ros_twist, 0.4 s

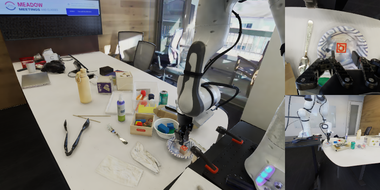R 337 -25 75, -11 0 -99, -8 100 1, 47. Camera 12 542 648, 67 -58 -46, -65 -76 2

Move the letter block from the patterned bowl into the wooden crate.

twist: {linear: {x: -0.009, y: 0.000, z: -0.059}, angular: {x: -0.01, y: 0.04, z: -0.06}}
gripper: {position: 0.046}
